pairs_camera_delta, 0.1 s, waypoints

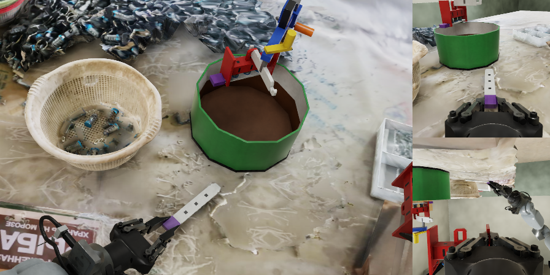R 318 153 789, -97 -25 1, -21 79 -58, 5. L -62 154 878, 57 -25 78, 70 64 -31, 22. Camera 851, 14 -56 -82

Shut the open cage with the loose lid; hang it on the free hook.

R: position x=+0 y=+1 z=+0 rotation rx=+0.0 ry=+0.0 rz=+0.1 grip=-5 | L: position x=+2 y=-6 z=-7 rotation rx=+0.1 ry=+0.0 rz=+0.0 grip=-22
